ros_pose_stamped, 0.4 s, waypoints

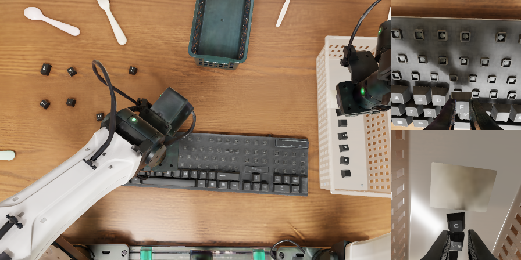R 332 -317 45, 4 -2 -100, 14 -99 2, 16. L 213 99 51, 2 2 -100, -3 -100 -2, 13. Camera 133 3 719, 21 2 -98, 1 -100 -2
right_pose: {position: {x: 0.3323, y: -0.3165, z: 0.0453}, orientation: {x: 0.997, y: 0.070, z: 0.019, w: 0.010}}
right_gripper: {position: 0.0163}
left_pose: {position: {x: 0.2128, y: 0.0993, z: 0.0507}, orientation: {x: -1.000, y: 0.016, z: -0.010, w: 0.008}}
left_gripper: {position: 0.0135}

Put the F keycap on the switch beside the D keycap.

right_pose: {position: {x: 0.3322, y: -0.3167, z: 0.0454}, orientation: {x: 0.997, y: 0.071, z: 0.019, w: 0.010}}
right_gripper: {position: 0.0170}
left_pose: {position: {x: 0.2171, y: 0.0988, z: 0.0586}, orientation: {x: -0.999, y: 0.032, z: -0.032, w: 0.009}}
left_gripper: {position: 0.0070}
